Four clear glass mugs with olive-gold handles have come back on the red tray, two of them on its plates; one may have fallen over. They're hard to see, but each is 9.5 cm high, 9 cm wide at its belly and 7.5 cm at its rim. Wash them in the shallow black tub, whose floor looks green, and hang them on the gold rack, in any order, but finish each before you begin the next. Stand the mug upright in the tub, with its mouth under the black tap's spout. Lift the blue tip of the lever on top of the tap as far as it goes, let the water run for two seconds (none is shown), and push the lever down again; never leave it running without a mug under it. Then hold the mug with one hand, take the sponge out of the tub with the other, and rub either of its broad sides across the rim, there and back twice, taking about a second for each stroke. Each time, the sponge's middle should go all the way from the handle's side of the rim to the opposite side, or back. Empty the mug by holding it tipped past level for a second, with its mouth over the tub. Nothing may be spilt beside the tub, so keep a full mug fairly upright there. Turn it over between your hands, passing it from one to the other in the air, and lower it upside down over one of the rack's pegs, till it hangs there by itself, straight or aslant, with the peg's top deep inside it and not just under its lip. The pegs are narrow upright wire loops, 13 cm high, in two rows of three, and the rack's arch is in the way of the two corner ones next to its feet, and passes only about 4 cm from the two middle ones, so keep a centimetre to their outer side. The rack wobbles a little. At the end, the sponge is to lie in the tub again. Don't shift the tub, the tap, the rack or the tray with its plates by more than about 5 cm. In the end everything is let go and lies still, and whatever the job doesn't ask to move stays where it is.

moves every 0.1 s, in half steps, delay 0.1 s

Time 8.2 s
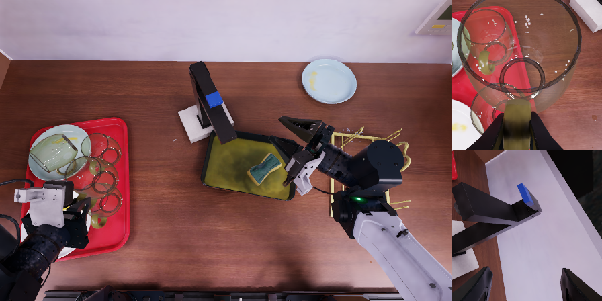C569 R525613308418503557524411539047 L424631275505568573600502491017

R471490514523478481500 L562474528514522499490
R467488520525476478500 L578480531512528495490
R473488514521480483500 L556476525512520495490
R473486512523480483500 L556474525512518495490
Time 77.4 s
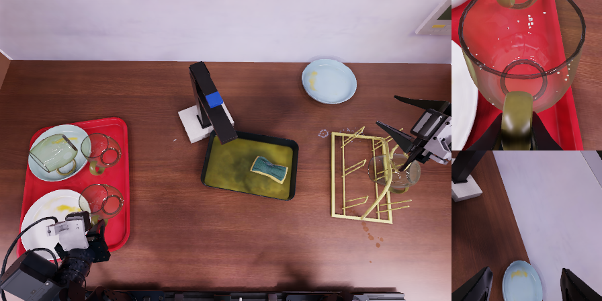C569 R575599309437532570534430563047 L417663266494565576599497511017

R402508500510480499500 L504370538525516518490
R402512500508480499500 L522380539521520515490
R408516502508482499500 L534394538519522511490
R410522504508482497500 L545408541516524507490
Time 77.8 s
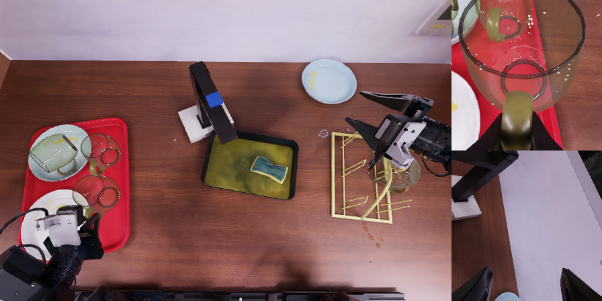C569 R558597310428526564520419555047 L420649269498562579600499503017

R410524506508482497500 L553418545514526505490
R418526505508484496500 L555430545514526503490
R424528507508486496500 L557436542514524503490
R426530509510486493500 L559434542514524503490
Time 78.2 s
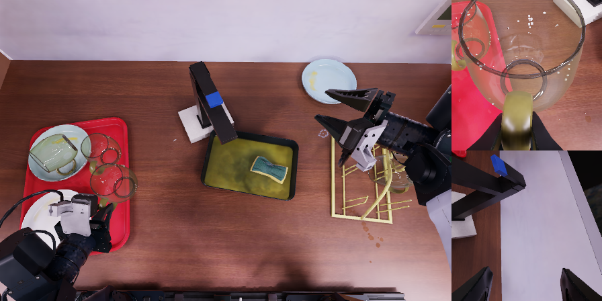C569 R543597312420521556510412547047 L431644274513561578599498485017

R429534511510486493500 L563430542516524503490
R433542512510486493500 L565430540516524503490
R437552518507484492500 L569434538518524501490
R439556518509484491500 L571436538518524501490
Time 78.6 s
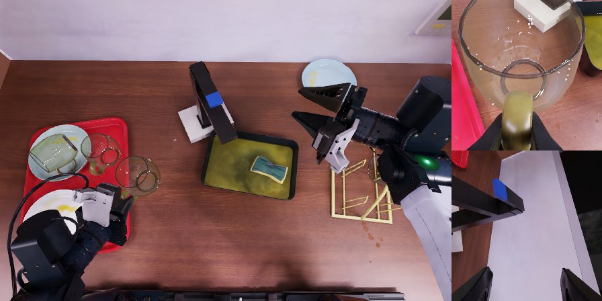C569 R532597312415517549502407537047 L444641278527561574595497468017

R443550520513484489500 L573440537518522501490
R445546518515484489500 L575442537518522501490
R447544517517482489500 L575444537518522499490
R449538519521482491500 L575448537518522499490
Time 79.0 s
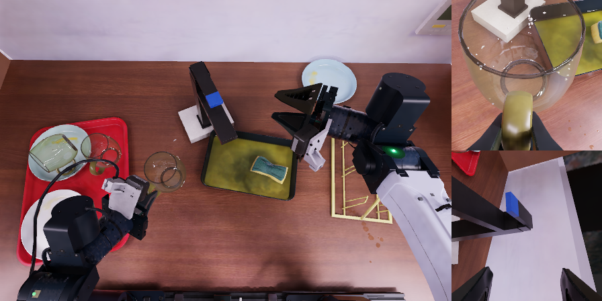C569 R523603315411517541495404529047 L458640281540561568588497452017

R449530519525480490500 L577452537520524501490
R451526517525480490500 L579452537522524501490
R447526517522482493500 L581456539522526499490
R445524520520484493500 L583460539522526499490
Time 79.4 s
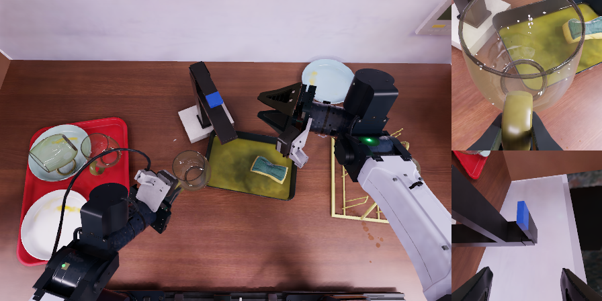C569 R516607317408517534488402517047 L472642283550562561579497438017

R445524518514486495500 L579462537520526499490
R461518513510492495500 L554456531520518499490
R467516510506496498500 L540464526518514499490
R471514512 L533468522516514499490
